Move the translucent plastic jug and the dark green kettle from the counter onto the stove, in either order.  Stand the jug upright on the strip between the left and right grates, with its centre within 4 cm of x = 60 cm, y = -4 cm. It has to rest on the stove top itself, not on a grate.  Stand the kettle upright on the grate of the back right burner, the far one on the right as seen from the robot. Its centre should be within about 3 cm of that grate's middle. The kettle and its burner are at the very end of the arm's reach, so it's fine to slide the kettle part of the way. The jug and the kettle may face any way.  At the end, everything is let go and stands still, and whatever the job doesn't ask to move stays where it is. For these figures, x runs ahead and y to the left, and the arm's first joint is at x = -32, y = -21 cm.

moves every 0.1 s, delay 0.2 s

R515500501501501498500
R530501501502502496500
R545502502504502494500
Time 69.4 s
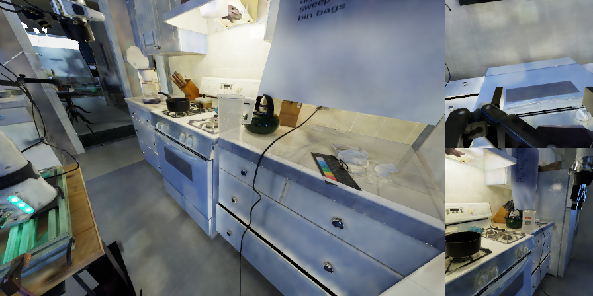C529 R379515407499600503437497578088e310452307

R540502501503502494500
R544503500502501494495
R546503501502501493495
R553502501503501492495
R542502501502500494500
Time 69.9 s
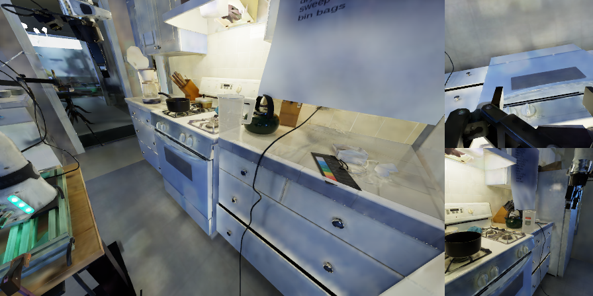C529 R391515407505600508440497580084e311450310

R544502501502500494500
R546501501502501493500
R553500502503501492500
R542500501502501494500
R544500501502500494495
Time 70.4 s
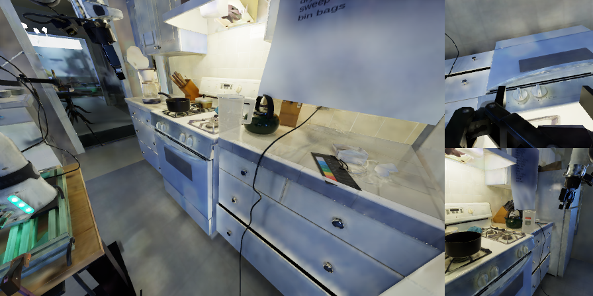C529 R407516408514598513443497582083e314448314

R548499502502501493495
R555498502502501492495
R544498502501500493500
R546498502501500493500
R549498503502501493500
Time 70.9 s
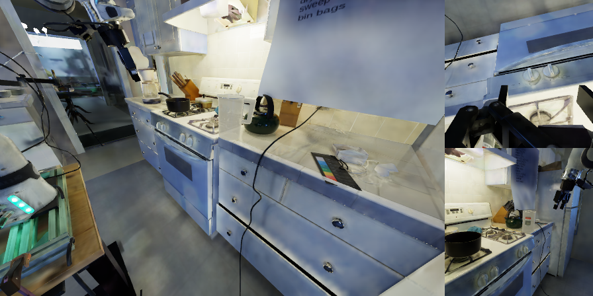C529 R421517408521597516445498583078e318446318

R555497503502501492500
R545498501501501494500
R546499502501500494495
R549498503501501493495
R555498503502501492500
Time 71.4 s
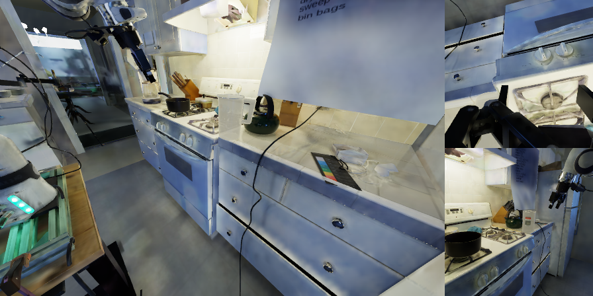C529 R434517409527594519447498585077e323444322

R545498501501500493500
R547499501501500493500
R550499502501501493500
R556498502502501492500
R546498502501501494500
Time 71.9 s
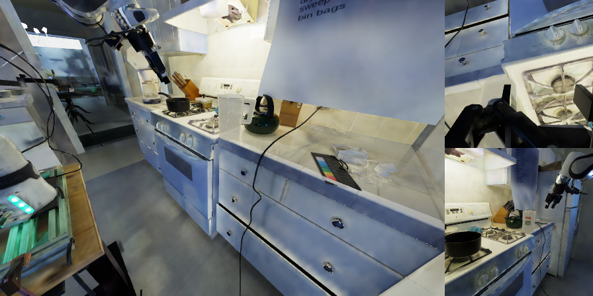C529 R448517409534591522449499586072e330442327

R548499502501501493495
R550499503501501493495
R556498503502501491500
R546499501501500493500
R548500501501500493500
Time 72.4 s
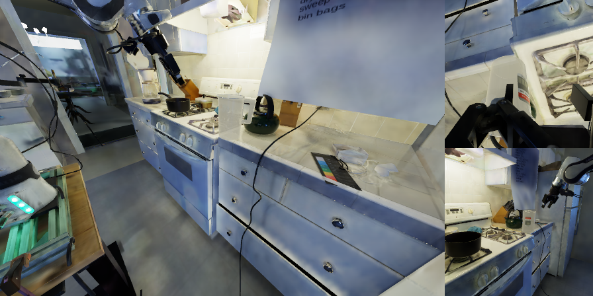C529 R464518410542587524452499588067e338441333

R550499502501501493500
R556498503502501492500
R546498502501501493500
R548499503501501493495
R551499504502501493495
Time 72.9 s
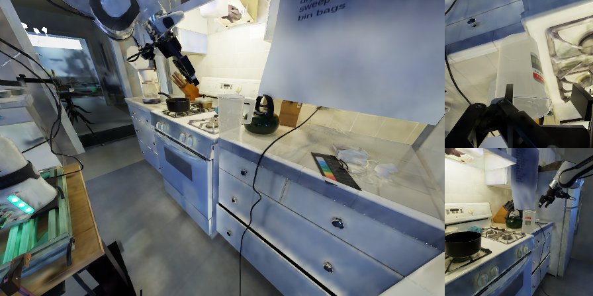C529 R477518410549584525455499589067e346441337

R554498504503501492500
R546499503502500494500
R542499503502500494500
R538498503502500495500
R535497503502500495500
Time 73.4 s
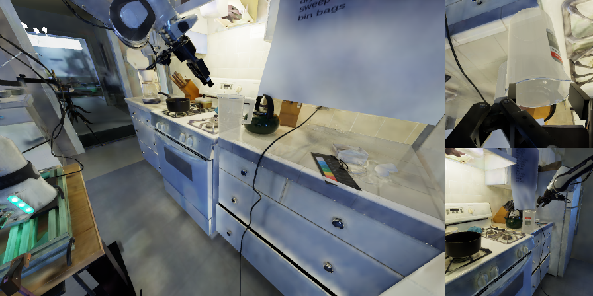C529 R491519411554580527457500590062e355443342

R532497503501500495500
R528497502501500496500
R525497502501500496500
R522497502501500496500
R521497501501500496500
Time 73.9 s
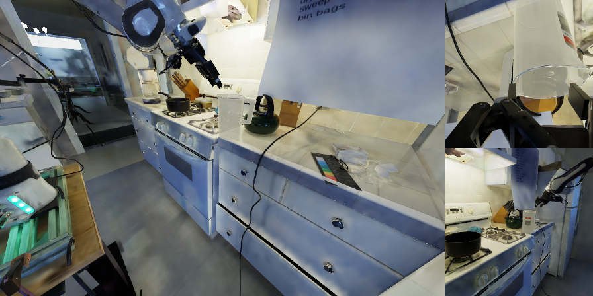C529 R499519411558577528458499591062e360444346

R520497501501500497500
R520497501501499497500
R518497501500499497500
R515497501
R512497501
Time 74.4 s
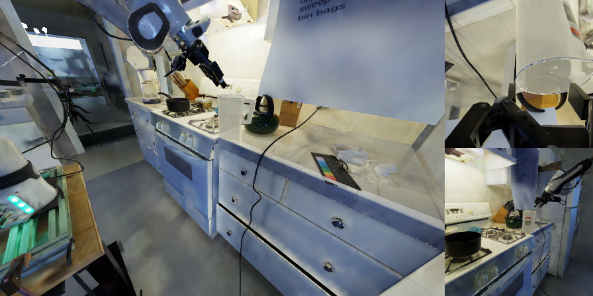C529 R503519411559576528458499591062e362445347

R510496500
R510496500
R508497500
R506499500
R503500500
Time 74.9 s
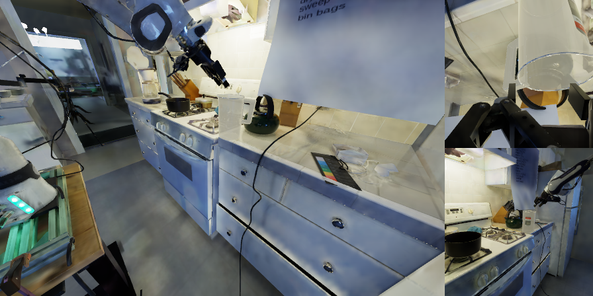C529 R505518412560575528458500591062e364445348

hold
hold
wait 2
R510509499500501500500
R522519498
R524521498500502500500
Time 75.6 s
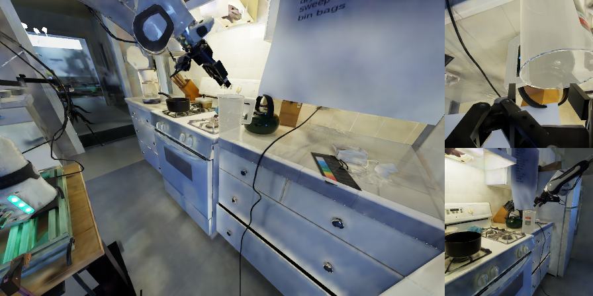C529 R506519411561574528458500591062e367447349

R530527500
R529528504
R528526506500501500500
R521518506
R517515507
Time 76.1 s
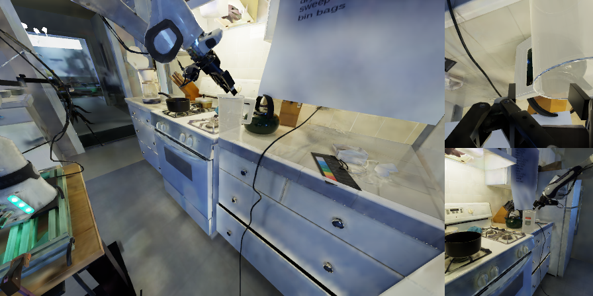C529 R515528410561575527460500591062e372450352

R514512508
R511511508
R510510507
R509509507
R508508506
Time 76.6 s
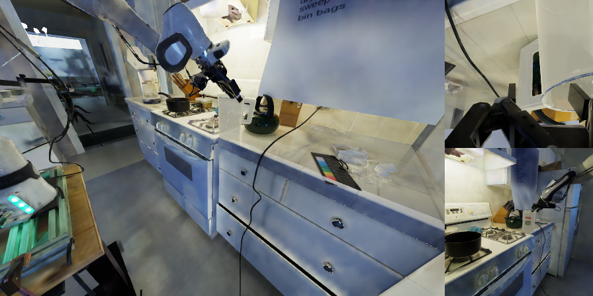C529 R520534412561575526460500592062e379454356

R507508506
R507507506
R506507506
R505504505501500500460
R503502504501500500460
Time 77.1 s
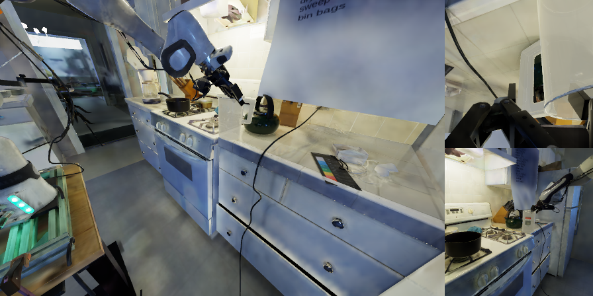C529 R522537413561575526460500592061e381456357

R502500504501500500460
R501499504501500500460
R500499504501500500460
R500499503501500500470
R500500503500500500481
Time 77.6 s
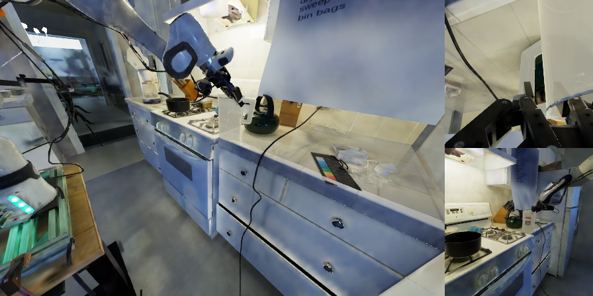C529 R523537413561575526460500592019e382456357

R500500501500500500491
R501500500500500500492
R500500500500500500492
R500500501500500500492
hold
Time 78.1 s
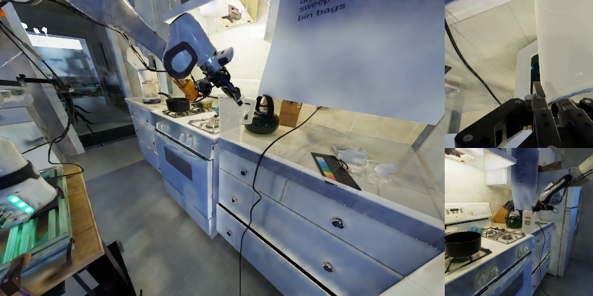C529 R523537414561575527460500592008e382456357

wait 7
R496477501
R491454501
R485449513500499500492
R477452523500497501492
R473463530500496502492
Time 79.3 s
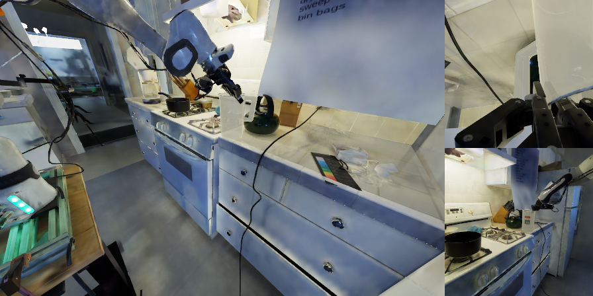C529 R523530416562573527459500591008e381456357

R472479535499496503492
R474490537499496503492
R476496538498495503492
R482497526499497503492
R484498528499497502492
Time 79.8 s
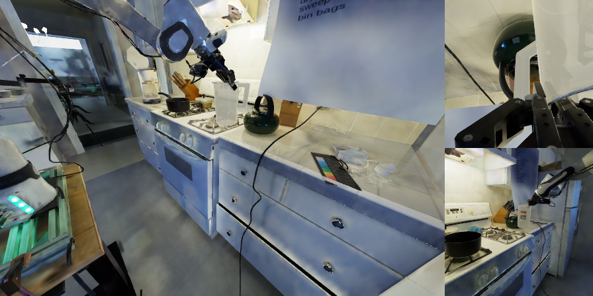C529 R514523432560573533452500588008e376453358

R485498531499497502492
R484499537498496502492
R487499531499497502492
R487498533499496502492
R487498534499496502492
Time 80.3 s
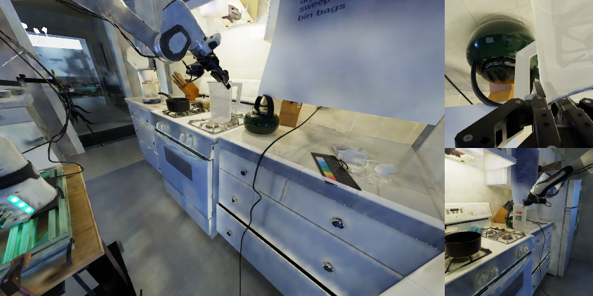C529 R508523444558574536447500585008e376454361

R485498538498495502492
R488498530498497502492
R488498533499497502492
R488498534499497501492
R486498539499496501492
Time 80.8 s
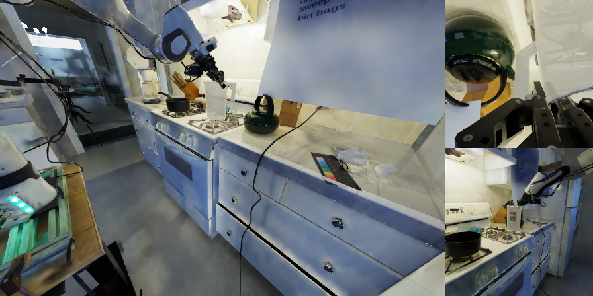C529 R503524458554574539442500581008e377456366

R488498531498497501492
R488498534498496502492
R488497535498496502492
R487497540499496501492
R490497532499497501492
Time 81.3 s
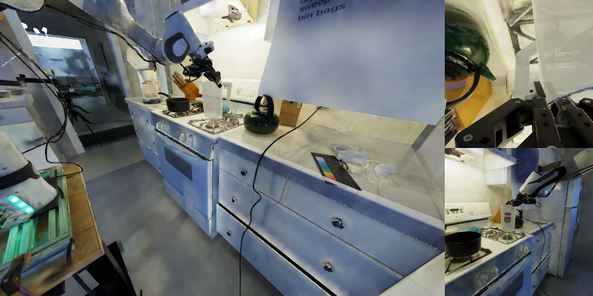C529 R498525471552574542437500578008e377459370

R489498534499497501492
R488498536498496501492
R486497540498496501492
R489496533498497501492
R489496535498497501492
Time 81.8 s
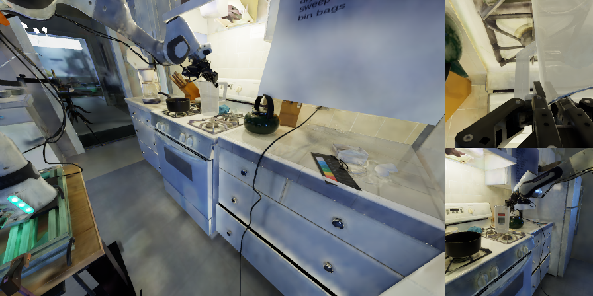C529 R493525485549574546432500573008e379463375

R489497536498496501492
R488497541499496501492
R491497533499497501492
R490497536499496500492
R489497538498496500492
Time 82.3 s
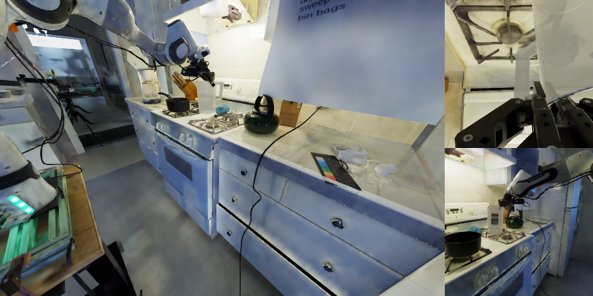C529 R487526498545575549428499569008e380468381

R487496543498495500492
R490496535498496500492
R490496537499496500492
R490498539498496500492
R489498541498495500492
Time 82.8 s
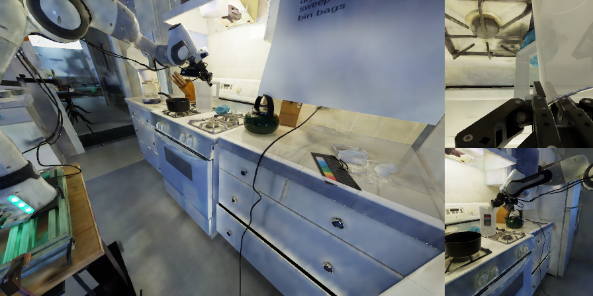C529 R482527512542575551424499565008e382476387

R490497536498496500492
R494505527499497499492
R498511517
R500514510
R501512507
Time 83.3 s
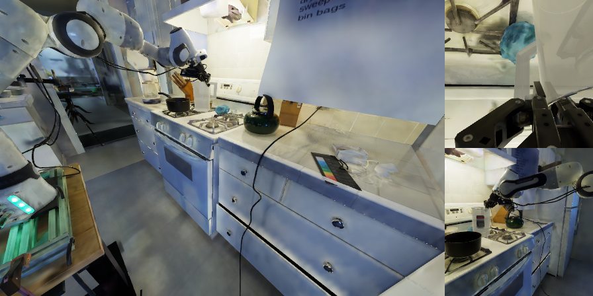C529 R478530523539576552421498561008e383484393

R500507506
R499503507
R499501507
R499501507
R499501507501499498492
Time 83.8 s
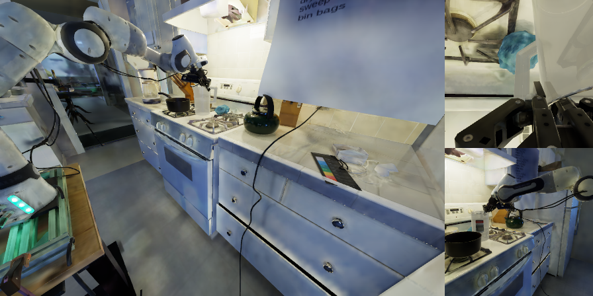C529 R478537523538577551421499561008e384488395

R499501506
R499498506
R499495505
R499493504
R499491504
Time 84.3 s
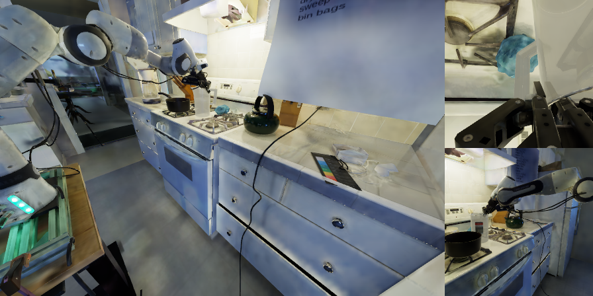C529 R478540524538577552421499561008e384489395

R499491504
R499492504
R499493503
R499495502
R500498501
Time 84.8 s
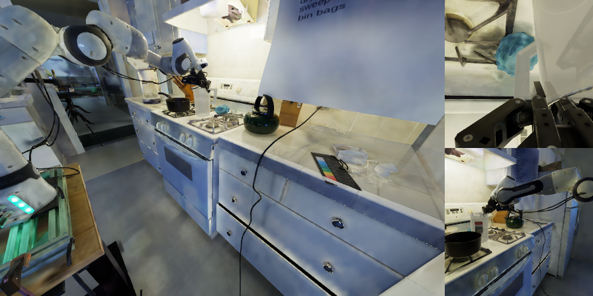C529 R478538525539576552420499560008e384490395

hold
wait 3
R501504499
R501507499
R501507499
R501508499
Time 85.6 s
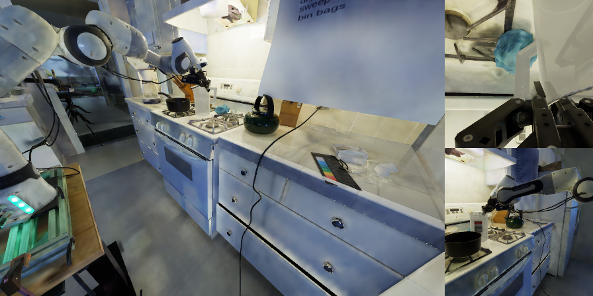C529 R478538525539576552420499560008e384490396

R501509499
R501507499
R501508498
R500509498
R500500500
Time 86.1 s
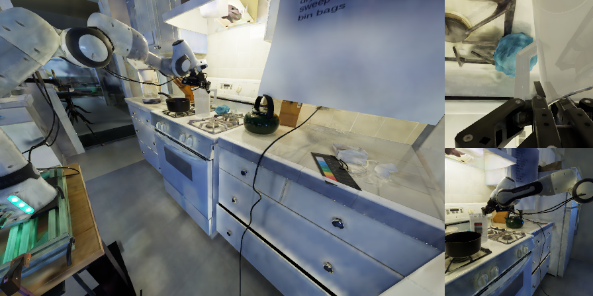C529 R478540526539576553420499560008e384491396

hold
hold
hold
R500500500500500500536
R500500500500500500536
R500500500500500500535
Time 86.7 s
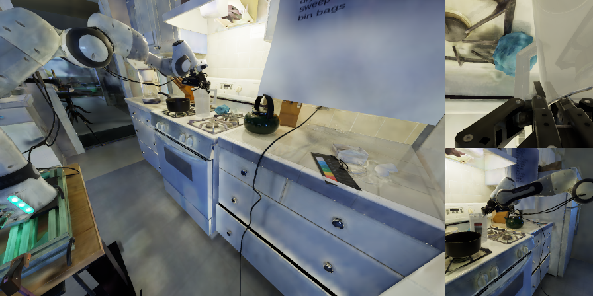C529 R478540526539575553420499560008e384491396

R500502499500500500526
R499504499499500500516
R499504499499500501507
R499504499
R499503499
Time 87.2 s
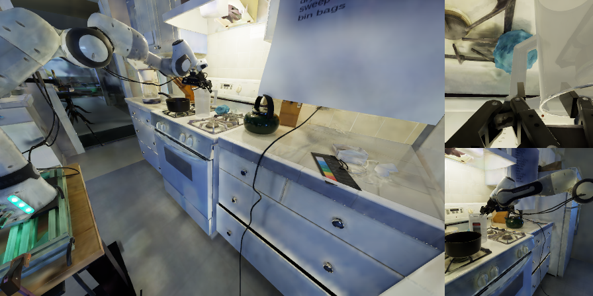C529 R478540526540575553420500560044e384491396

hold
hold
hold
hold
hold
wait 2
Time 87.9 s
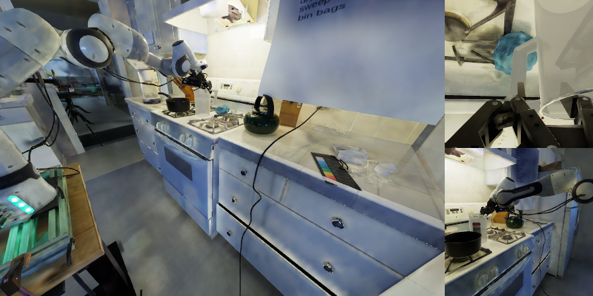C529 R478540526539575553420500560044e384491396

hold
hold
hold
hold
hold
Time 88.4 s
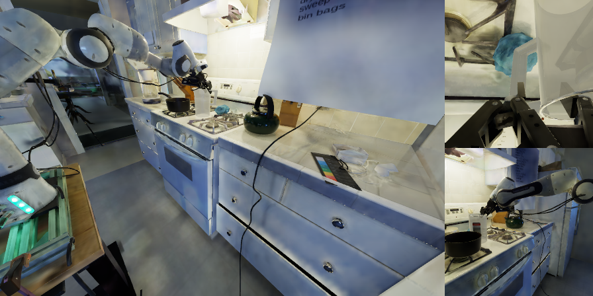C529 R478540526539576552420500560044e384490396

hold
R497478494
R493457488
R500450475501504497500
R507452462500508494500
R516473453499511491500
R521491450499513489500
R521503454500513488500
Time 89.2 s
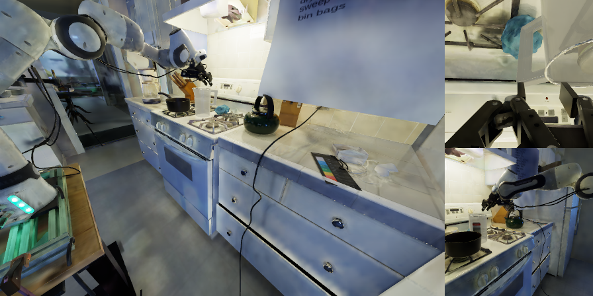C529 R481525520546573551424503564044e382483393

R521509455500513488500
R521508456501512488500
R519505458501511489500
R520504457502511489500
R521503456502512489500
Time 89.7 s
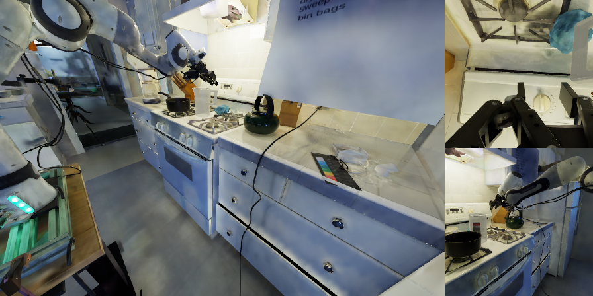C529 R494526504566564540439515577044e376476392

R520503459502511489500
R521504459502511489500
R522506460502511488500
R523509463502510489500
R525511464501509488500
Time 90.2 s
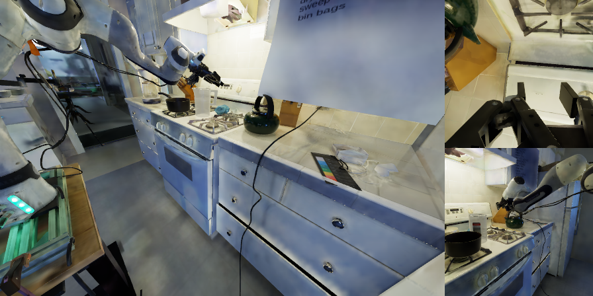C529 R503525491579554528454522586044e372476394

R527512464501509488500
R527512464501508488500
R528513463499503488500
R529514462497499487500
R531515459495496487500
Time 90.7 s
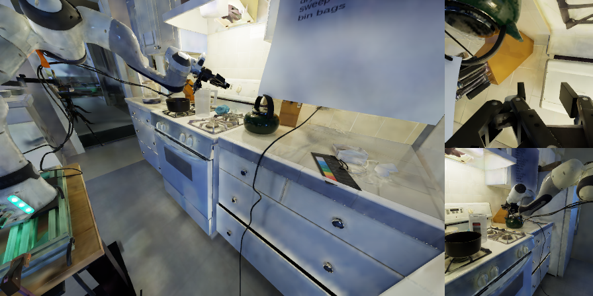C529 R513526478589542517470528591044e368481400

R523513468496496491500
R522514468496496492500
R522514468495495491500
R527514462495495490500
R521513468496496492500
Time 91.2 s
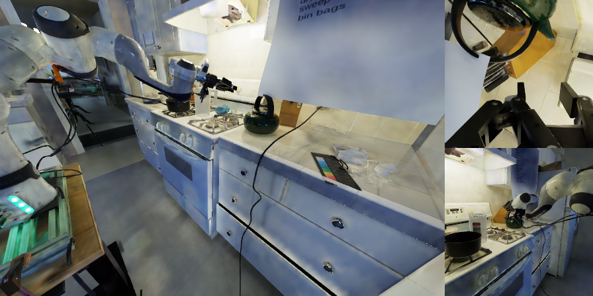C529 R524529466594529517472538588044e369493405

R523515467496496492500
R525514465496496491500
R530514459496495490500
R524513466497496493500
R526514464496496492500
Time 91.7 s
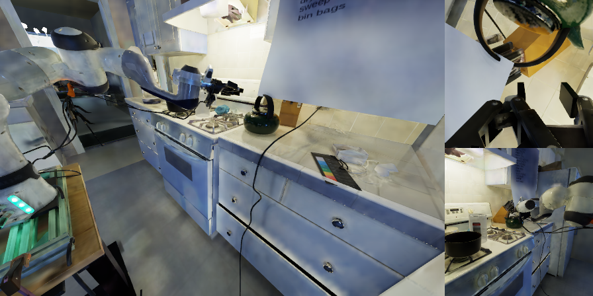C529 R531531457596519519474547585044e371505408

R528511463496495491500
R530508462496495490500
R526508467496495492500
R524509470496495493500
R521506474497495494500
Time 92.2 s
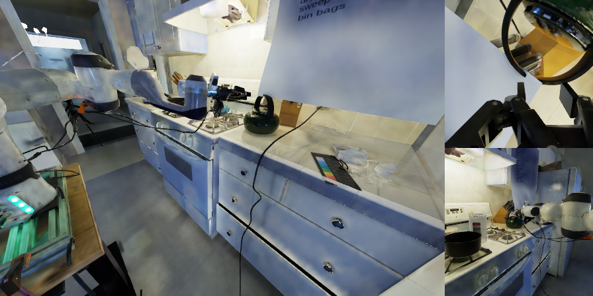C529 R540535445597509521478555581044e378522407

R519502476497496494500
R517501476497496495500e521514486
R515500478497496495500e519508487
R513498479498497496500
R512497480498497497500
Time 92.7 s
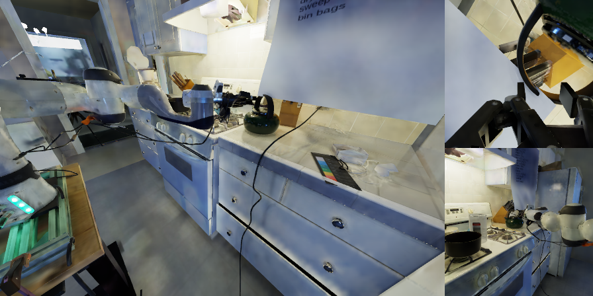C529 R545538441597503523479558578044e383531404

R512495481498497497500
R512494481499497497500
R512494480499497497500
R510494482499498497500e514496490
R508493484499498498500e512494492
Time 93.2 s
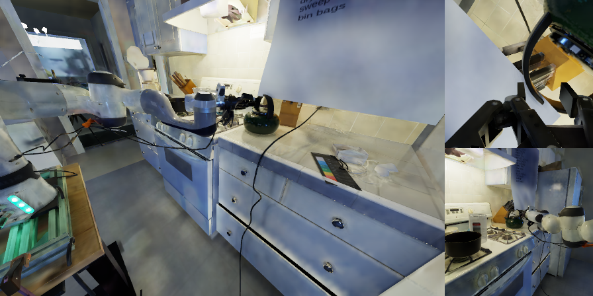C529 R547539438597501524480560577044e386534401

R506493487
R505492488
R505489487
R505489486
R505490487
